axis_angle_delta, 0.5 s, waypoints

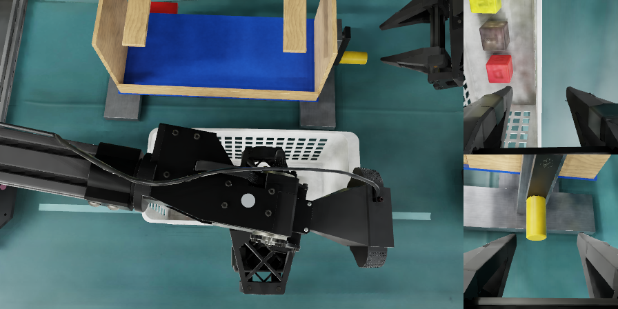R 217 -223 132, 13 78 -61, 99 -5 15, 47. L -62 -23 164, 6 1 -100, -100 0 -6, 42. Camera -130 2 690, 29 2 -96, 2 -100 -1

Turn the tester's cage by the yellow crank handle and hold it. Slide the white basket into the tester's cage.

right position: 0.2 0.2 -2.2; rotation: -0.15 0.99 0.04 9.3; gripper: 4.8
left position: 0.0 0.0 0.0; rotation: 0.99 -0.16 0.01 0.1; gripper: 4.3
